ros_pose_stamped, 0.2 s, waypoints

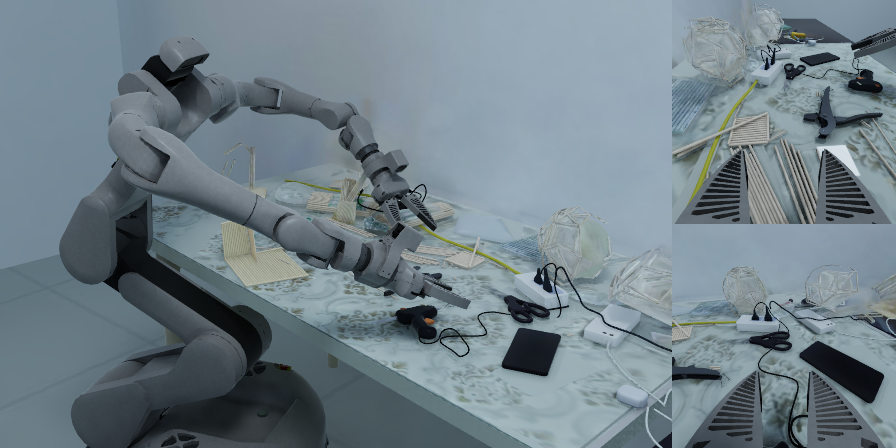R 696 -127 91, 65 59 -49, 68 -74 1, 63. L 518 275 72, 66 -43 -62, -54 -84 1, 97. Camera 970 -1610 792, -32 88 -34, 94 34 0
right_pose: {position: {x: 0.6960, y: -0.1268, z: 0.0908}, orientation: {x: -0.803, y: -0.316, z: -0.473, w: 0.179}}
right_gripper: {position: 0.0627}
left_pose: {position: {x: 0.5178, y: 0.2746, z: 0.0721}, orientation: {x: 0.865, y: -0.249, z: 0.417, w: 0.127}}
left_gripper: {position: 0.0972}

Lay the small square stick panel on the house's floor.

right_pose: {position: {x: 0.7228, y: -0.1385, z: 0.0833}, orientation: {x: -0.822, y: -0.277, z: -0.473, w: 0.156}}
right_gripper: {position: 0.0632}
left_pose: {position: {x: 0.5372, y: 0.2811, z: 0.0746}, orientation: {x: 0.872, y: -0.231, z: 0.415, w: 0.116}}
left_gripper: {position: 0.0986}
